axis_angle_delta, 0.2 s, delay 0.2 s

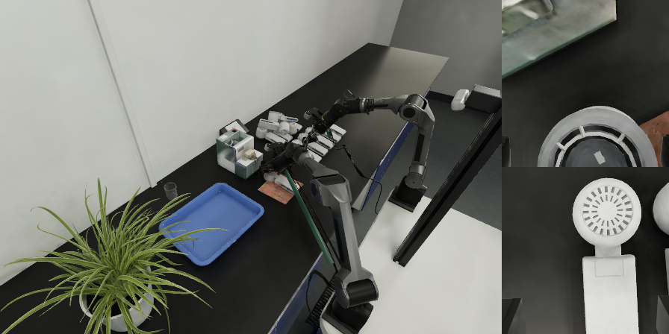R 447 -265 124, 49 0 -87, 0 -100 0, 56. L 504 -26 49, 57 -10 -82, -42 -89 -19, 75. Camera 0 741 842, 48 -60 -64, -78 -62 0

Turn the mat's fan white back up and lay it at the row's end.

right position: 0.0 0.0 0.0; gripper: 5.7
left position: -3.2 1.0 3.8; rotation: -0.54 -0.03 0.84 2.8; gripper: 7.5
